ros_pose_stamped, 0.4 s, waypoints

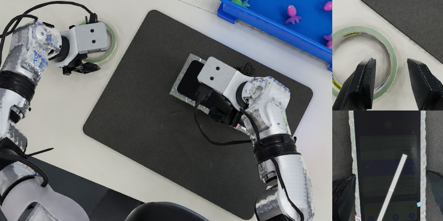R 337 26 27, 7 40 -91, 100 -3 6, 82. L 286 277 25, 29 -41 -86, -81 -59 1, 35. Camera 98 25 990, 16 8 -98, 46 -89 0
right_pose: {position: {x: 0.3366, y: 0.0259, z: 0.0272}, orientation: {x: -0.696, y: -0.687, z: -0.170, w: 0.123}}
right_gripper: {position: 0.0825}
left_pose: {position: {x: 0.2855, y: 0.2766, z: 0.0253}, orientation: {x: 0.862, y: -0.434, z: 0.232, w: 0.123}}
left_gripper: {position: 0.0351}

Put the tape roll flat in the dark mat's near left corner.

right_pose: {position: {x: 0.3255, y: 0.0021, z: 0.0758}, orientation: {x: -0.696, y: -0.687, z: -0.168, w: 0.125}}
right_gripper: {position: 0.0832}
left_pose: {position: {x: 0.2858, y: 0.2726, z: 0.0162}, orientation: {x: 0.861, y: -0.437, z: 0.229, w: 0.123}}
left_gripper: {position: 0.0000}
